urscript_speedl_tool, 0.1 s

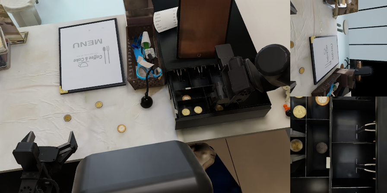R 225 830 432, -2 99 14, 99 0 15, 34. L -280 756 311, 1 27 96, 100 0 -1, 107. Camera 891, -2 88 48, 100 2 0

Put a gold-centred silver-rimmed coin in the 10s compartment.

speedl(in_tool([0.008, 0.001, -0.026, 0.02, 0.05, 0.00]), a=5) # right
rq_move(169) # right
speedl(in_tool([0.000, 0.000, 0.000, 0.00, 0.00, 0.00]), a=5) # left
rq_move(0) # left
